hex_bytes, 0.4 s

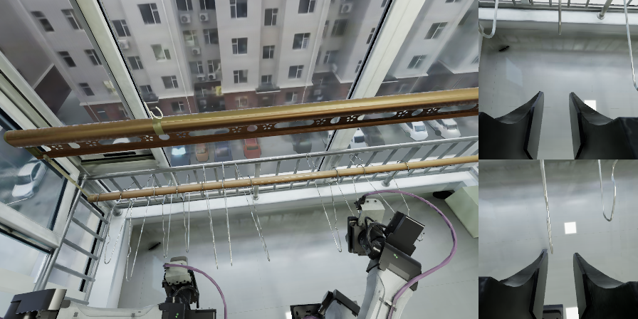R 330 697 249, 2 72 69, 100 -4 1, 29. L -188 782 160, -10 50 86, 99 -1 12, 29. Camera 859, -2 78 63, 100 3 0

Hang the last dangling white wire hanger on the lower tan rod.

7F78028128037F8805A78800800800800800800A76
